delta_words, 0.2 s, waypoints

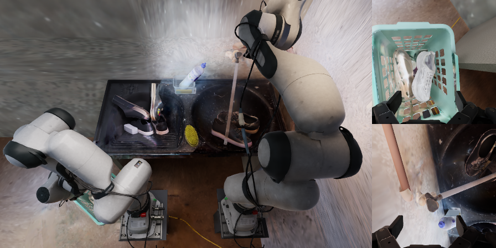R 269 609 772, -12 89 44, -21 41 -89, 89. L -607 1245 299, 9 94 32, 64 -30 71, 89. Camera 1000, -1 86 51, 100 1 0

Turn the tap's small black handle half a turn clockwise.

done
